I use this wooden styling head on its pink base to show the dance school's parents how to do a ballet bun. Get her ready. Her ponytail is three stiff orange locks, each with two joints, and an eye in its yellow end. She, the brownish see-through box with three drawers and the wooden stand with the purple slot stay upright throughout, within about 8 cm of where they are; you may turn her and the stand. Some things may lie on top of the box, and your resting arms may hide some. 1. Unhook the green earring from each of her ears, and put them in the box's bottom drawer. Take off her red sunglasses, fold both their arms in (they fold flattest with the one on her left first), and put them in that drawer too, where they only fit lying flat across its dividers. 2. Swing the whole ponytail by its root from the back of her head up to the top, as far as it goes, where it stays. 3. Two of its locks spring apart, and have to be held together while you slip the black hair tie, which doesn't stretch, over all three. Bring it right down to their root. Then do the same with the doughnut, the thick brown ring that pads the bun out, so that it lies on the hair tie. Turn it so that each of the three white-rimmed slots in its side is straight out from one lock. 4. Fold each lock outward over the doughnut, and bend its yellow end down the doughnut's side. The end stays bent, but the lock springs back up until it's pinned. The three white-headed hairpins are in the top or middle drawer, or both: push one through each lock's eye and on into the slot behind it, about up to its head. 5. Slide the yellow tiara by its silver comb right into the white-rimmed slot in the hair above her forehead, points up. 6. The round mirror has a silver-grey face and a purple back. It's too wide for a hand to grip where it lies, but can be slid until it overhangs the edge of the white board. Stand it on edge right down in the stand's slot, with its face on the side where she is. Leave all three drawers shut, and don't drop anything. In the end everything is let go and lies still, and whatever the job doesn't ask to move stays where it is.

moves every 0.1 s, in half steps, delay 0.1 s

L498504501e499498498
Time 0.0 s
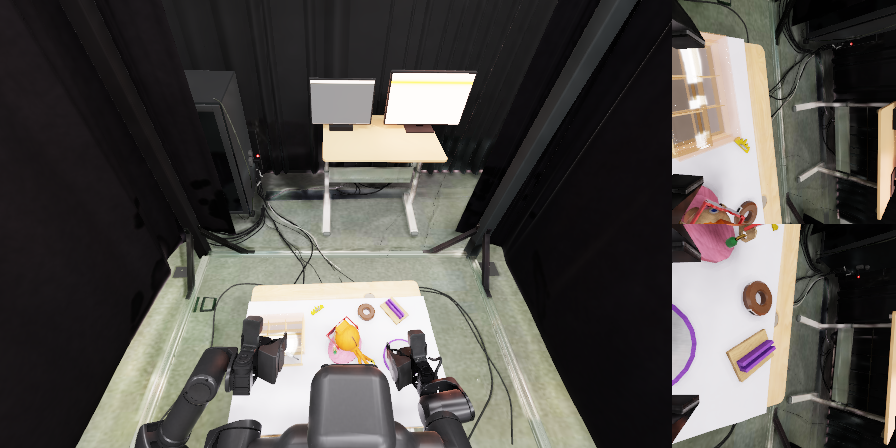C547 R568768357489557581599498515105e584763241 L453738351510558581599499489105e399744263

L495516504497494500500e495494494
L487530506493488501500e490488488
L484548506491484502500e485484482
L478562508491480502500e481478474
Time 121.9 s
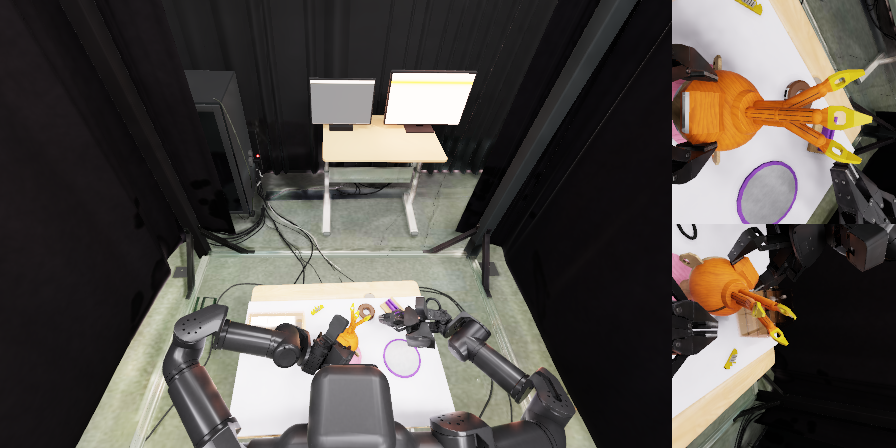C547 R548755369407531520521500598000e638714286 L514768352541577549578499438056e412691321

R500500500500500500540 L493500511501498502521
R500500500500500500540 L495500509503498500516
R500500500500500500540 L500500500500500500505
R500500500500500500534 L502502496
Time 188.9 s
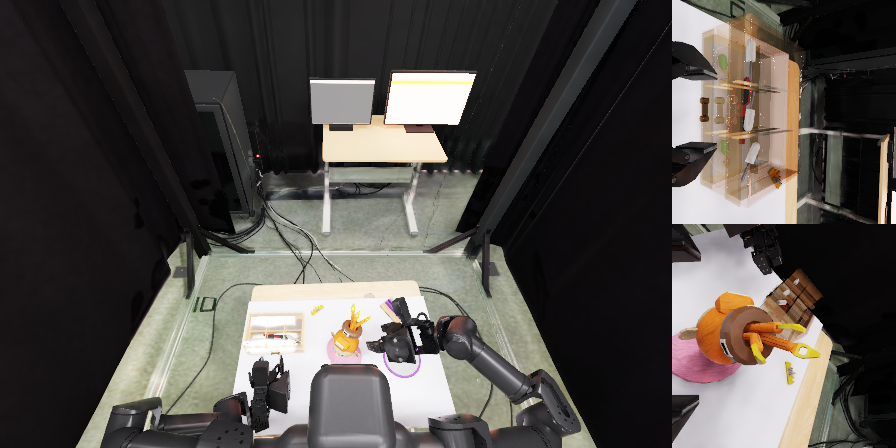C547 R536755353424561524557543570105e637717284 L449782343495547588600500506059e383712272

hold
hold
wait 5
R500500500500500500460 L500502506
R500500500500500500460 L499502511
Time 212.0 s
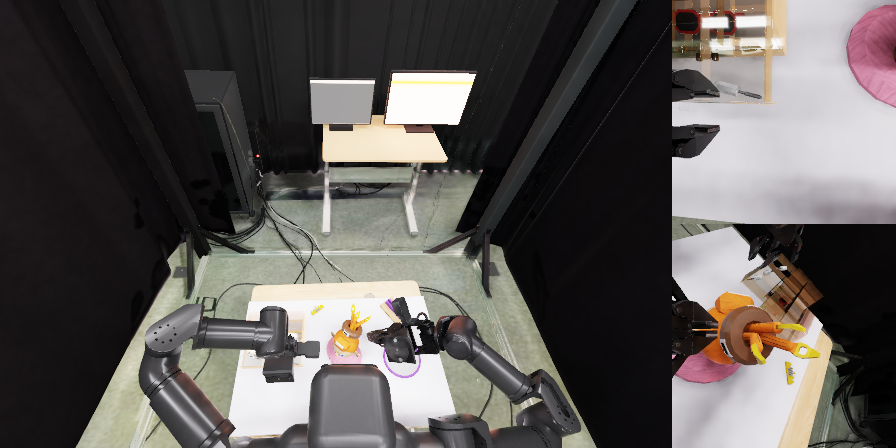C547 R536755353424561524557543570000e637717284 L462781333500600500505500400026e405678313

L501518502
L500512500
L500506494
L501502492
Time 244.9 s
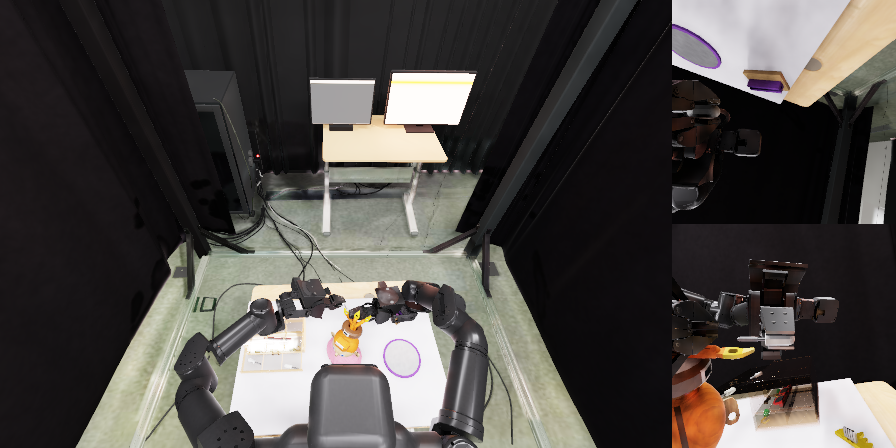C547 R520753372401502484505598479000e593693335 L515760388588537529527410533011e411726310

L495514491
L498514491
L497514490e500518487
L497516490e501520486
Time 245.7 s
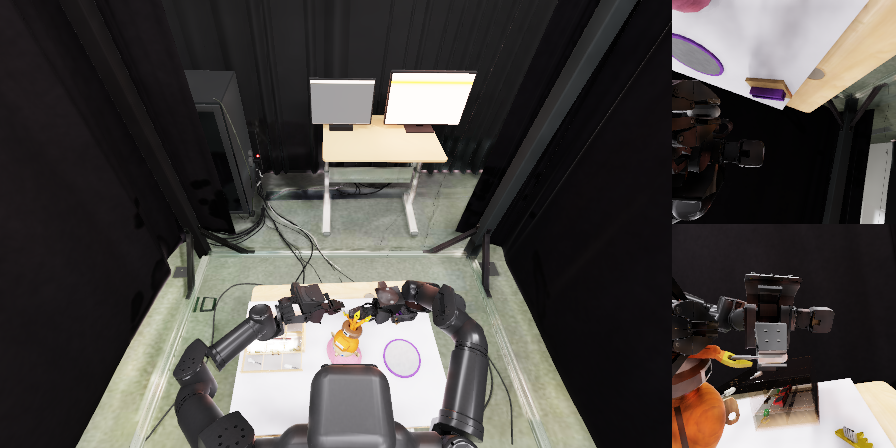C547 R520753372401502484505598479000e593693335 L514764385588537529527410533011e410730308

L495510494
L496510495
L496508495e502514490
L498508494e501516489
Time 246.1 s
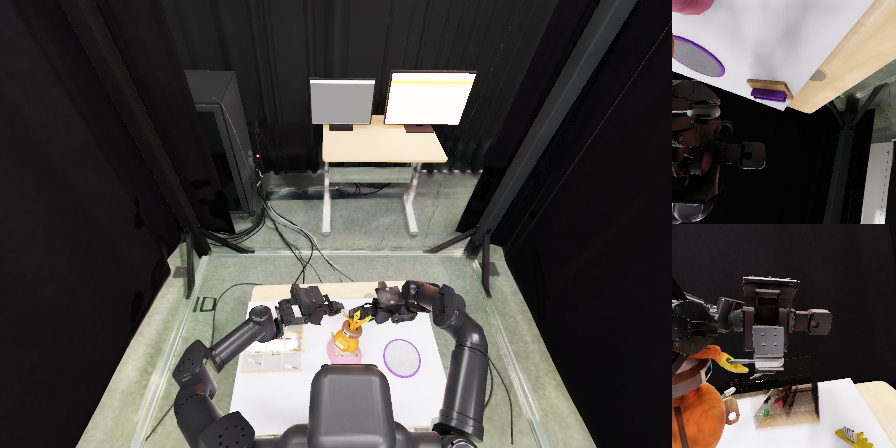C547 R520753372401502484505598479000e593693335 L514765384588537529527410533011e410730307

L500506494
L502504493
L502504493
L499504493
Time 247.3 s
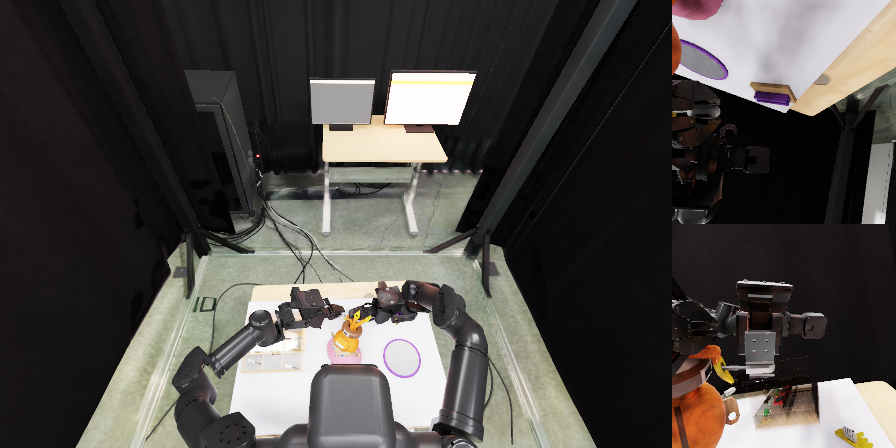C547 R520753372401502484505598479000e593693335 L514766382588537529527410533011e409734304

L499502498
hold
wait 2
L499500496
L502498490
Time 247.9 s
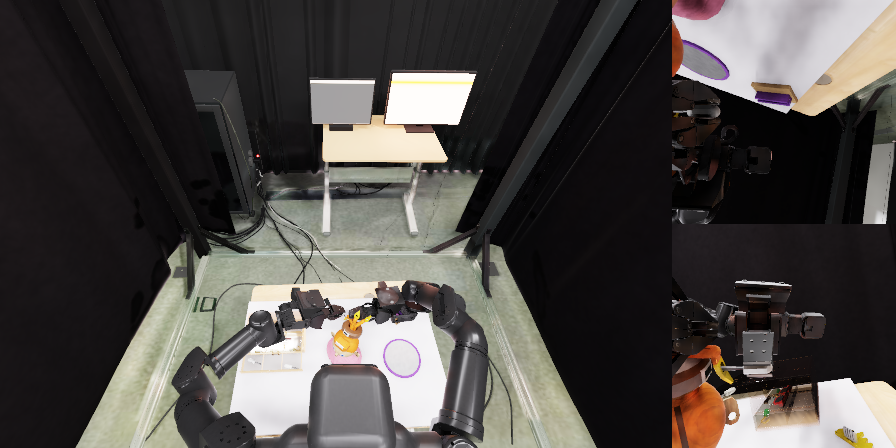C547 R520753372401502484505598479000e593693335 L515766381588537529527410533011e409734304

L505498488
L507498489
L505498491
L504498492
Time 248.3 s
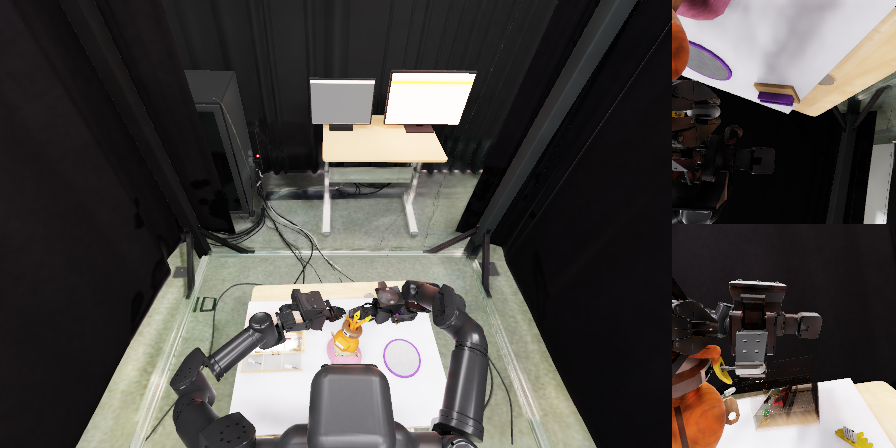C547 R520753372401502484505598479000e593693335 L515765379588537529527410533011e409734303

L504498492
L504498492
L505498491
L505498491
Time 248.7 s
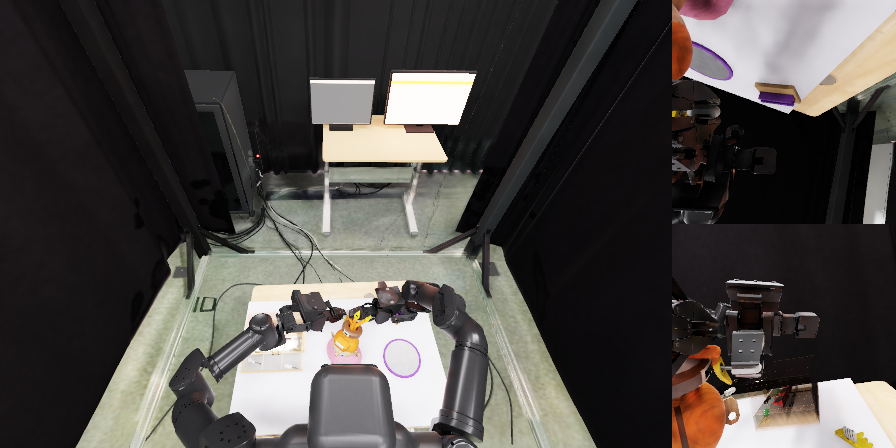C547 R520753372401502484505598479000e593693335 L516765378588537529527410533011e408734302

L505500491
L504500492e504512492
L504498492e504512492
L505498491
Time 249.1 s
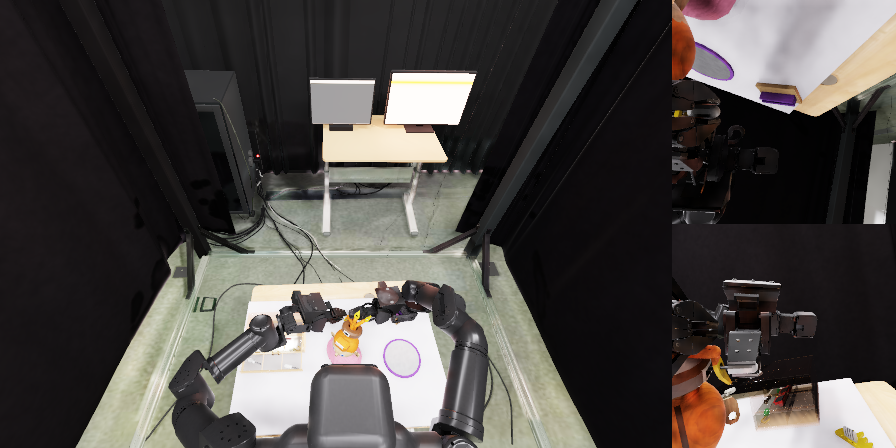C547 R520754372401502484505598479000e593693335 L516765378588537530527410533011e408735301

L508498488
L508498488
L505498488
L504498489
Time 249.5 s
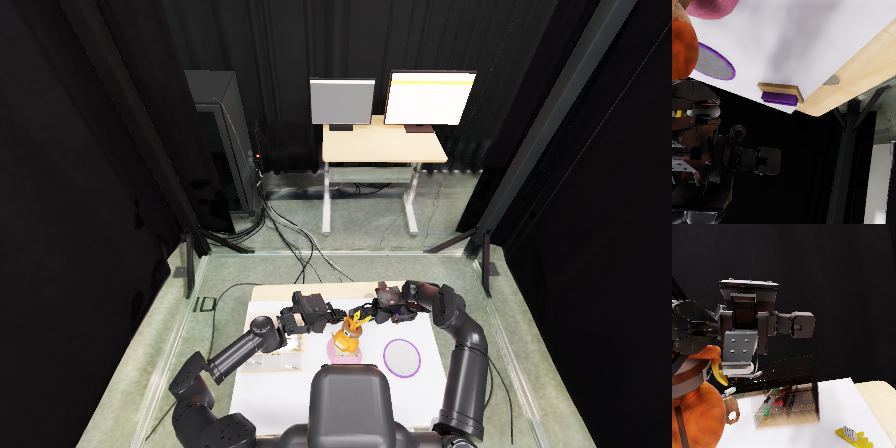C547 R520754372401502484505598479000e593693335 L517765377588537530527410534011e408736300

L505498488
L505498491
L502500496
L502500496
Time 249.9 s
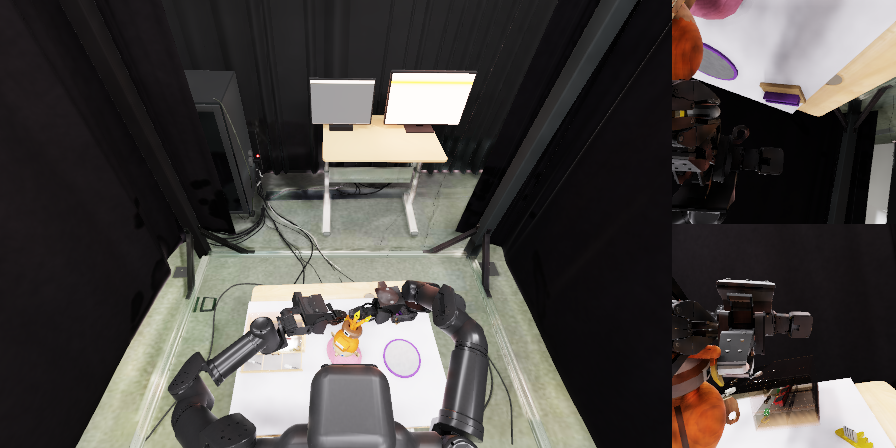C547 R520754372401502484505598479000e593693335 L517764376588537529527410533011e408736300

L502500496
L502500496
L502500496
L502500496
L502500496
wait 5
R503492503
R508482506
R513478510
R517474514
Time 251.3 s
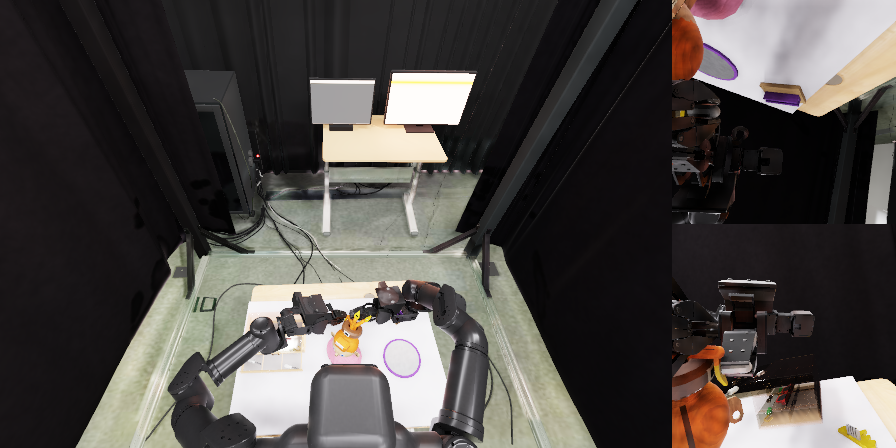C547 R521753372401502483506597478000e593693335 L517764376588537529527410533011e408736300

R512482514
R503488510
R500490506
R500492506
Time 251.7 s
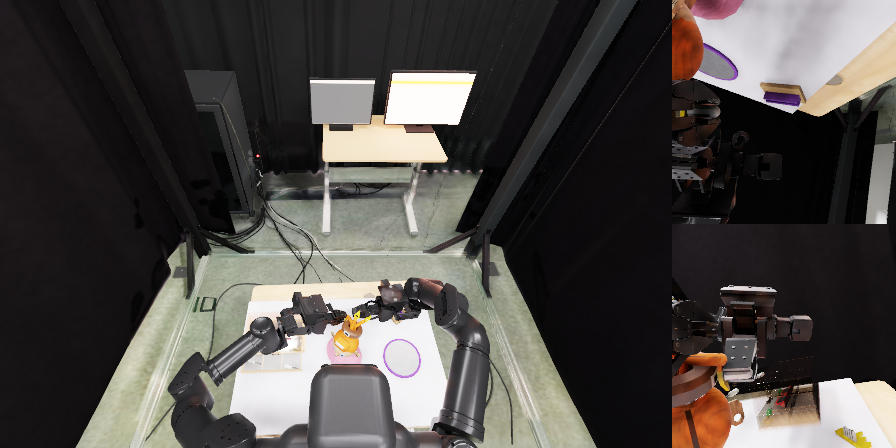C547 R523751373401502484506597478000e594692335 L517764375588537529527410533011e408736300

R500490506
R501492507
R500492506
R500496503
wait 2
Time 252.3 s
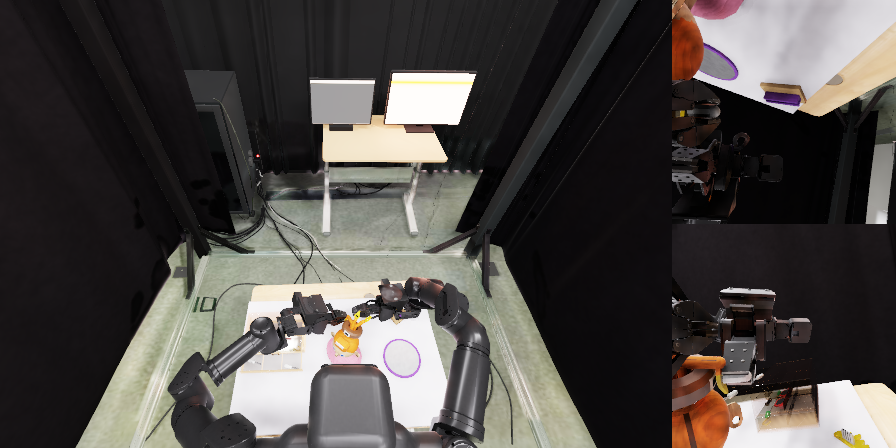C547 R523750373401502484505597478000e594692335 L517764375588537529527410533011e408736300

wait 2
R508494504 L502500499500500500516
R518490506 L502502499500500500516
R526490509 L500500500500500500514
R528490508 L500498503500500500505
R525494508 L490494503
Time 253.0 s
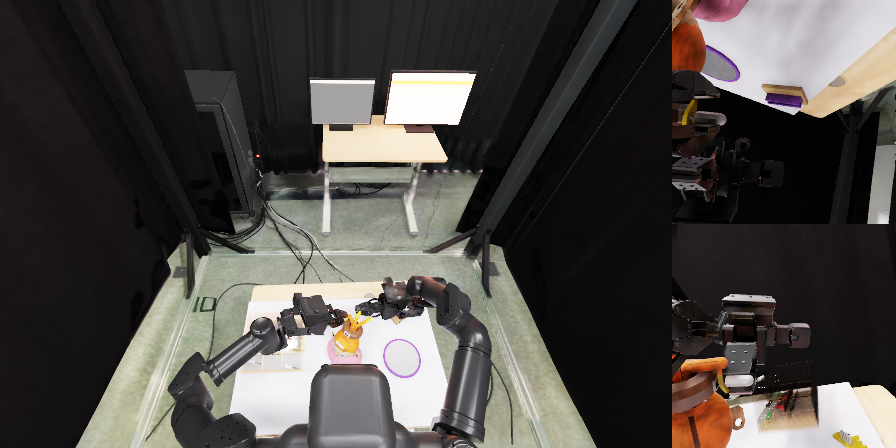C547 R526748374401501484505598478000e595691335 L517765375588538528528410534025e407736300

R521496506 L479490502
R517498504 L471490503
R517500504 L470490507
R511500504 L481492508
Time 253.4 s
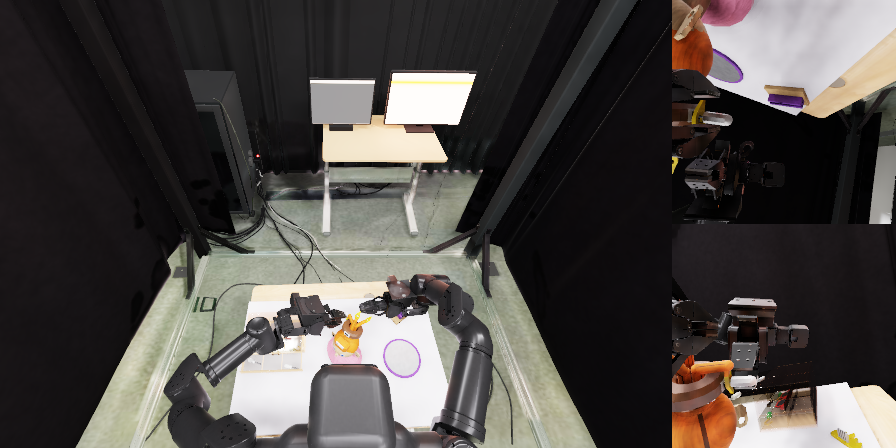C547 R530747375401501484505598479000e595691334 L515764374589538527528410534026e406735299

R507502502 L482492510
R507502499 L479494510
R508502501 L476494512
R508502501 L478494511e495504491
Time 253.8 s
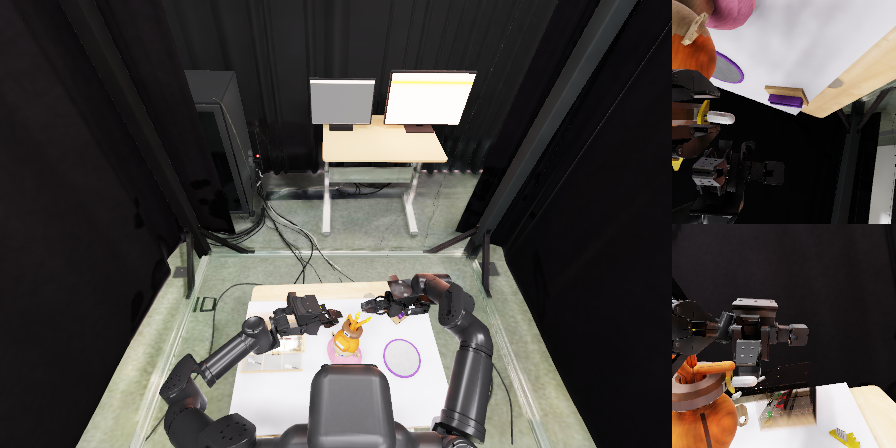C547 R531747376401501484505598479000e596691334 L511763373589537527528410534026e404733298

R507502499 L479494512e497504490
R507502499 L481496511
R506502500 L482496510
R506502500 L482498510
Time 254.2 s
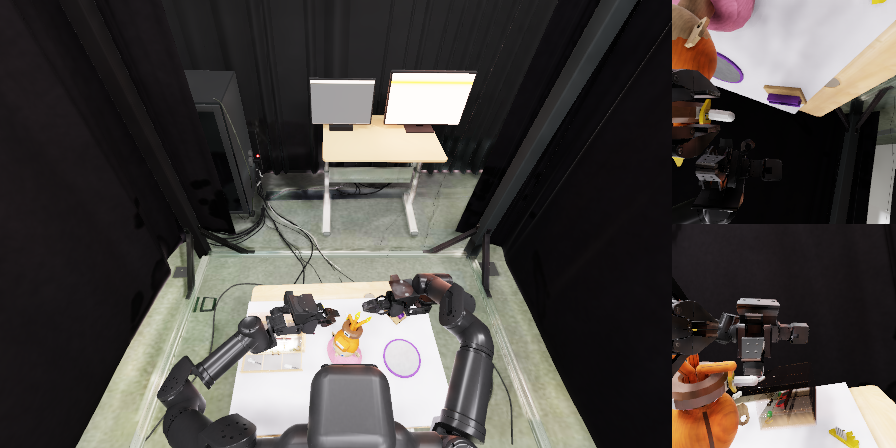C547 R532747376401501484505598479000e596691334 L508761374589537528527410533026e403734296

R506504500 L484498509
R504504499 L485498510
R504504499 L485496510
R504504499 L486496509
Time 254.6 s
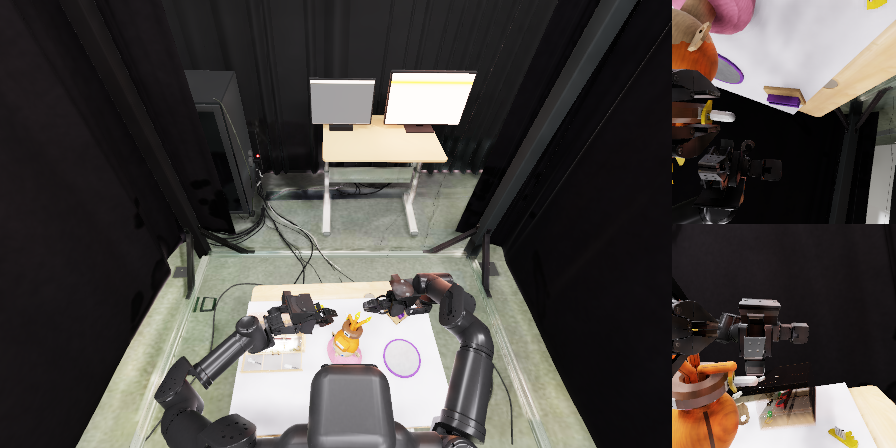C547 R533746376401501484505598479000e596691334 L507761374589537527528410533026e402733296

R504502499 L486496512
R506504500 L488496510
R506502500 L488498510e502508493
L488498510e502510493
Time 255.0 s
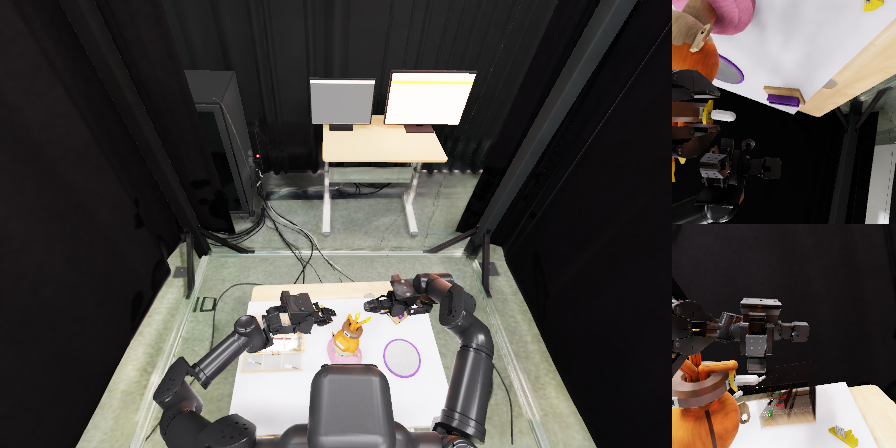C547 R534747376401501484505598479000e596691334 L505761374589537527528410533026e402733295

L489498509
L488498510
R503500500 L486500509
L486498509
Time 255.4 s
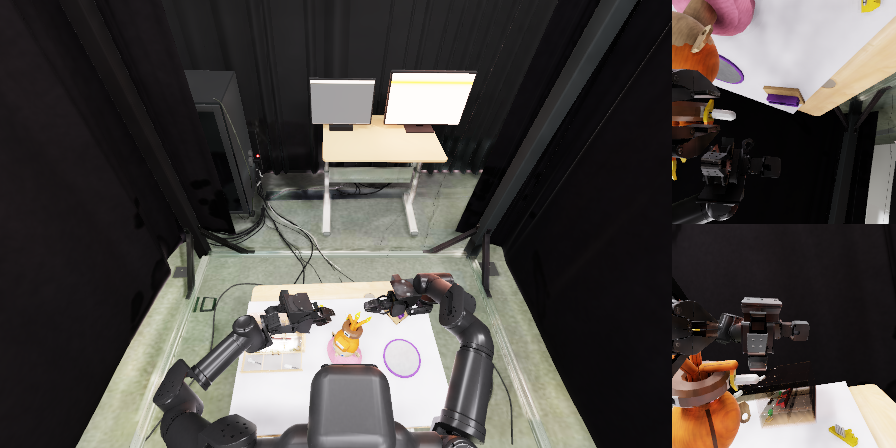C547 R534747376401502484505598478000e596691334 L504760374589537527528410533026e402733295

R503500500 L486498509
R503500500 L489498509
L491498508
L492498509
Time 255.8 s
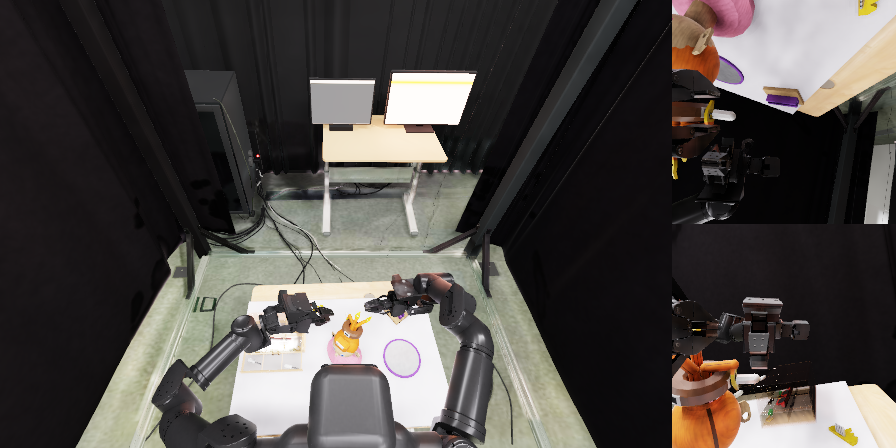C547 R534747376401502484505598478000e596691334 L503760374589537527528410533026e401733294

L492500509
L494500508
L494500508
L495500507
L497500505
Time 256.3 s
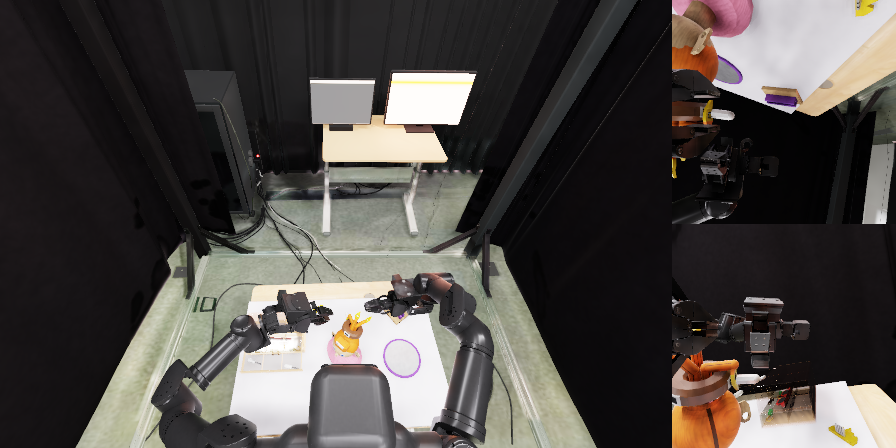C547 R534747376401502484505598478000e596691334 L502760375588537528527410533026e401733294

L498500504
hold
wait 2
L502494490509506511510
L506490479520512520510
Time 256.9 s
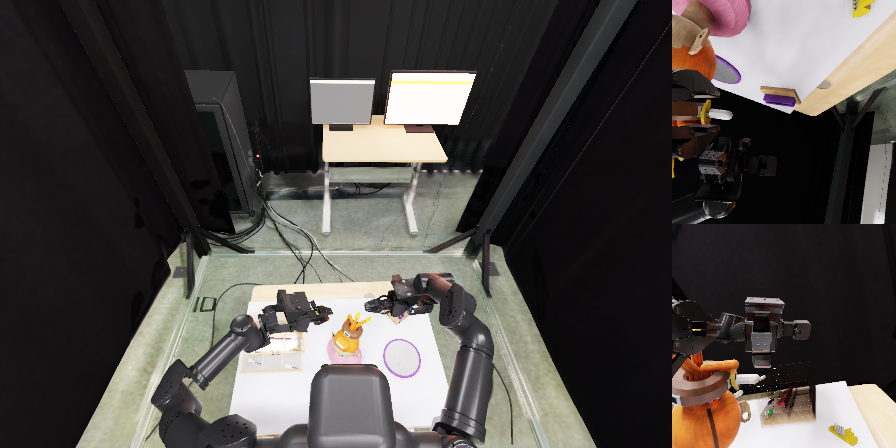C547 R534747376401502484505598478000e596691334 L502760375588539528529410533027e401733294

L507488481516510516507
L506490479514510517511
L505490475519512523510
L507488481516510516507
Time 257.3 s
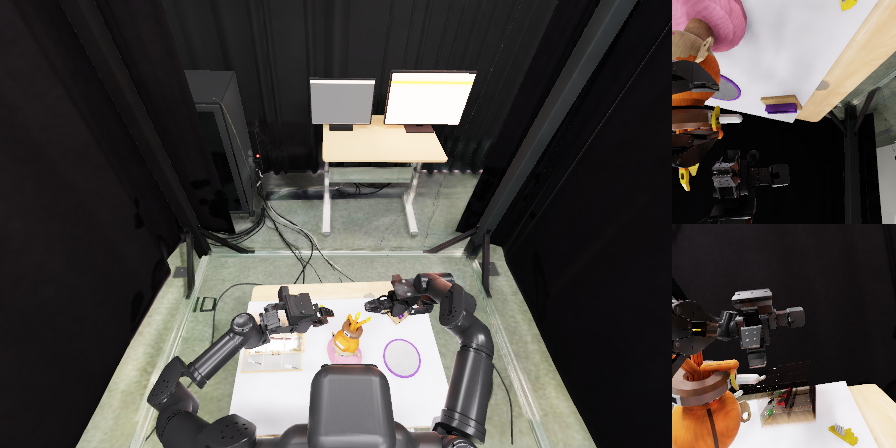C547 R534747376401502484505598478000e596691334 L503758372584547528543412519040e400730295

L509490479514510514511
L505492475518512521510
L508490478514512517507
L508490478516512516511
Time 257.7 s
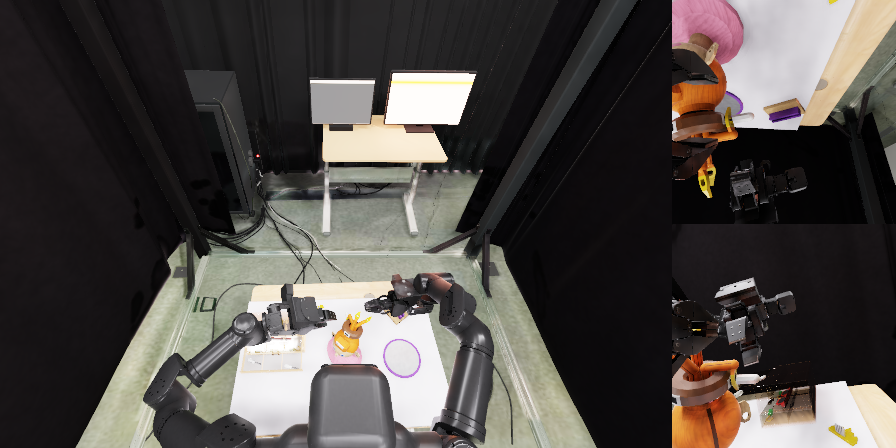C547 R534747376401502484505598478000e596691334 L504756368579554528555417505051e398727296

L508494475521514522510
L508494478514510517507
L508494478514510517511
L507498474519514523510
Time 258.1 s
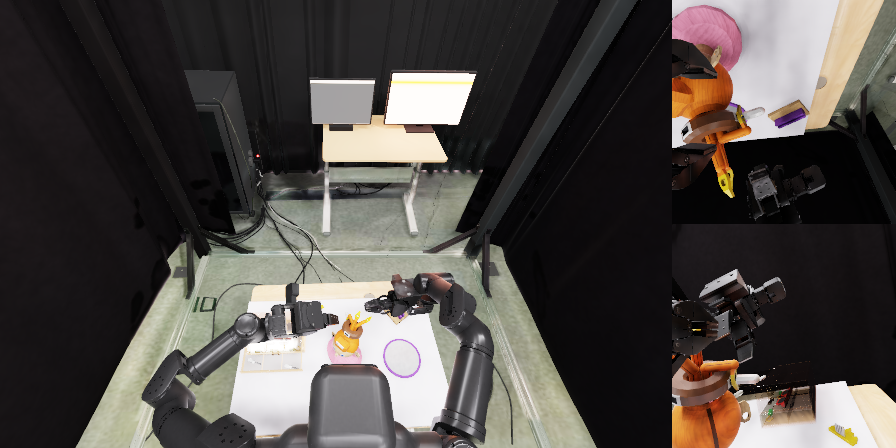C547 R534747376401502484505598478000e596691334 L505754364574561529565424492062e398725297

L510496468525518526512
L510498468525518526507
L513500466525518526500
L511502467523518525500
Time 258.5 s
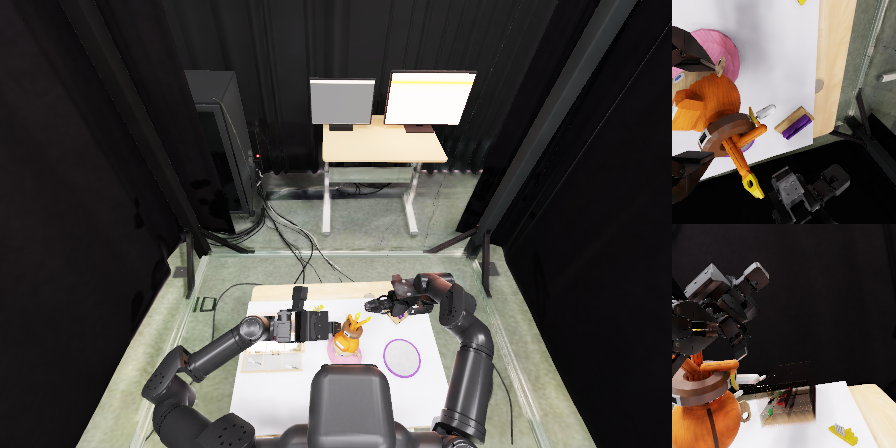C547 R534747376401502484505598478000e596691334 L505754360565569533576441473074e398724299

L509502477513512515500
L507506481512510514500
L506508479515510518500
L511508475514512517500
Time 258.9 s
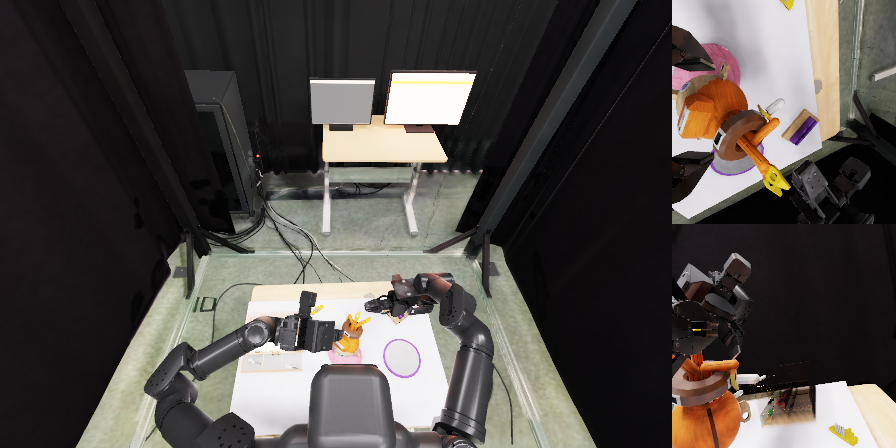C547 R534747376401502484505598478000e596691334 L506755356558573536580456461075e400723301

L509506479513512515500
L506508482513510515500
L507508481513510512500
L507508481510508512500
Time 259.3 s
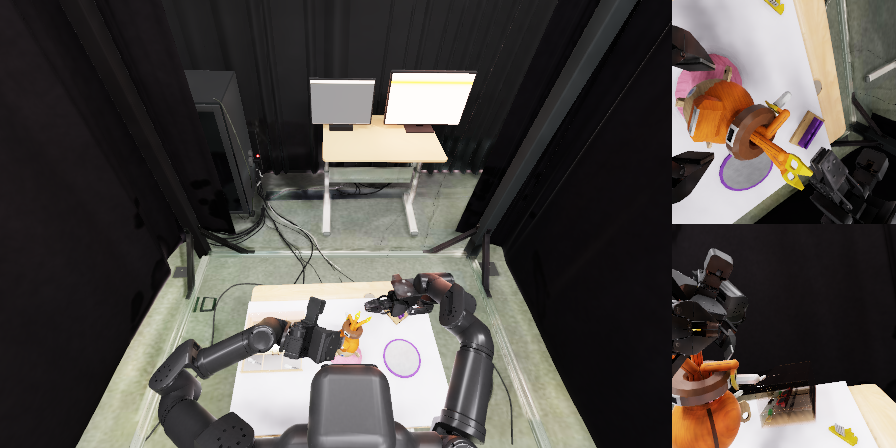C547 R534747376401502484505598478000e596691334 L507756353552575540582469451075e401723303

L504508483510508512500
L506506485509508511500
L504506486508506509500
L505506488508506509500
